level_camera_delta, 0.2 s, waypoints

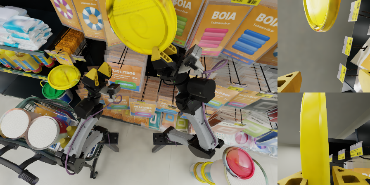R 63 272 303, -63 -72 29, 47 -6 88, 21. L -137 398 326, 34 -89 32, 37 44 82, 67. Camera 1838, 2 87 49, 100 -2 0

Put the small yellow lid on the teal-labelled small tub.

R451528548453486491479 L501496488509497501499
